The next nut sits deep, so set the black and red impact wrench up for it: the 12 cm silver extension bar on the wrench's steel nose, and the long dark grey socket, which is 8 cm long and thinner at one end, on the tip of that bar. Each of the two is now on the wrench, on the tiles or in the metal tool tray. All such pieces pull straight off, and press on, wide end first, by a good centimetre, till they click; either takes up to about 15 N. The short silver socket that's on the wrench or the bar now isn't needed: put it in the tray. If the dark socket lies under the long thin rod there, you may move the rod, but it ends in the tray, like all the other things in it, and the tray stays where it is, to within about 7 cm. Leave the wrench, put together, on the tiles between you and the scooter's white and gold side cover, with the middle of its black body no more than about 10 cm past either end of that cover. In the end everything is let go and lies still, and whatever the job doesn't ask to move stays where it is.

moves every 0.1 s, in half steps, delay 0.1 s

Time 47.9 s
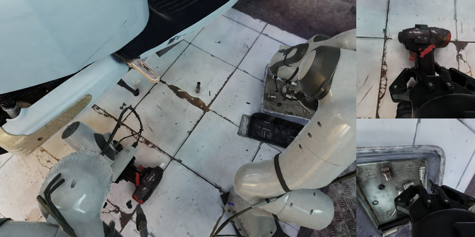C566 R632730412510596526533473590028e590595316 L449733289537590477447500415057e456582234

R497552501
R501544503
R502530505
R501518507
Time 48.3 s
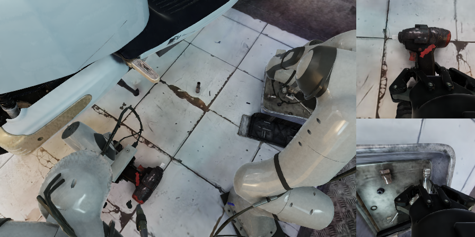C566 R632736411510596525533473591028e591597318 L449733289537590477447500415057e456582234

R503510510
R503508510
R503508510
R503510510
R501510507502500501473
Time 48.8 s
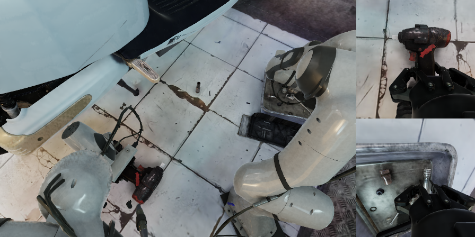C566 R632736411510596525533473591028e591598319 L449733289537590477447500415057e456582234

R501510507502500501473
R500506504502500501476
R499504502499500502485
R497504501499500502485
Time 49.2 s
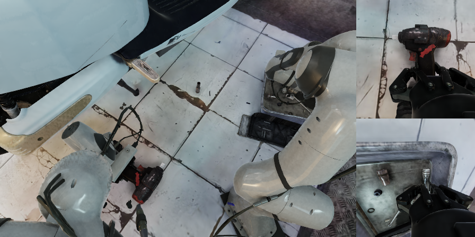C566 R632737412510596526533472590016e592599320 L449733289537590477447500415057e456582234

R497504501499500502485
R498504499
R499504497
R499504497
R499504497
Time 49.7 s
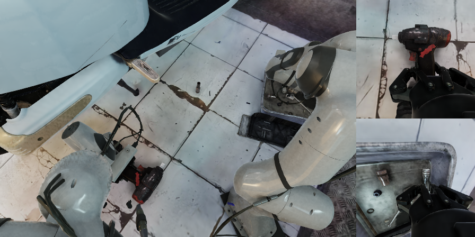C566 R632737412510596526533472590015e592599320 L449733289537590477447500415057e456582234

R497492497
R498480495
R496452494
R497424492
R496390490
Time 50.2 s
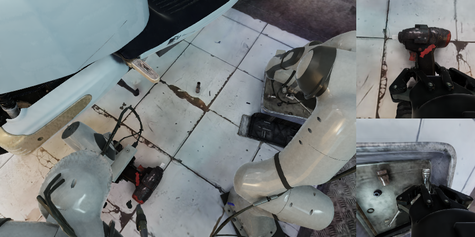C566 R632737412509596526533472590015e592598319 L449733289537590477447500415057e456582234

R496360488
R495378485
R495410481
R494444476
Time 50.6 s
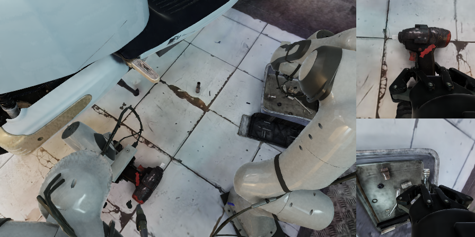C566 R632724414509596526533472590015e590593314 L449733289537590477447500415057e456582234

R493468474
R494476476
R496474479
R498472484
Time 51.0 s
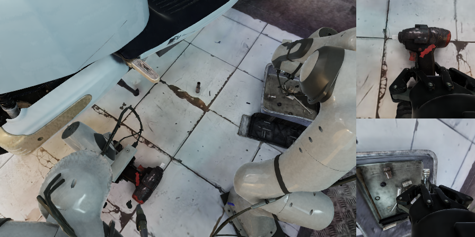C566 R632722413509596526533473591015e589591312 L449733289537590477447500415057e456582234

R498474488
R497482492
R498492495
hold
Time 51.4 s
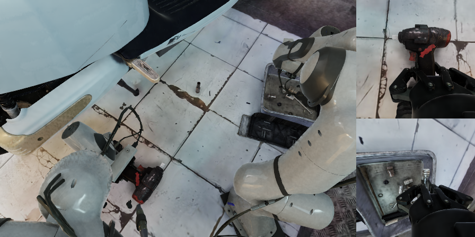C566 R631718411509596526533472590015e587589310 L449733289537590477447500415057e456582234

R502506501
R503508503
R504506506
R503506508
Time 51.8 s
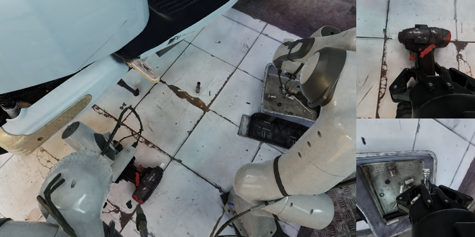C566 R631718410509596526533473591015e587588309 L449733289537590477447500415057e456582234

R503506508
R503506508
R503506508
R503504508
R503502508
R503500508
R502500505
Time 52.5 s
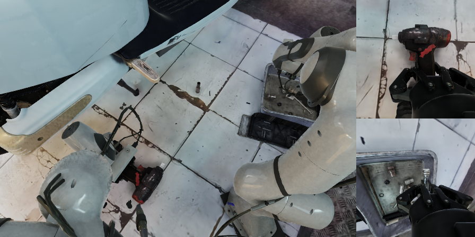C566 R631719411509596525533473591015e587589310 L449733289537590477447500415057e456582234

hold
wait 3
R490480494500498500490
R481460488500496500490
R455454471498488499490
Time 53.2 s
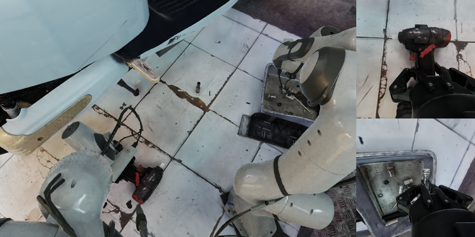C566 R632719411509596526533473590015e587589310 L449733289537590477447500415057e456582234

R430454455496482499490
R413460437494478498490
R404470423493474497490
R404478416491474496490
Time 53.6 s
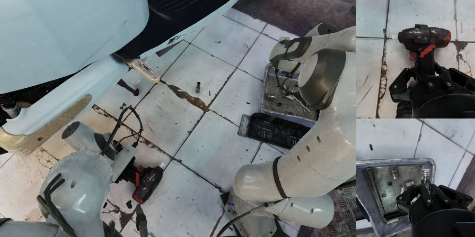C566 R624714410508596526528473592015e584585306 L449733289537590477447500415057e456582234

R408482413491472496490
R433484430493478495490
R435484431495476496490
R433486430496476494490
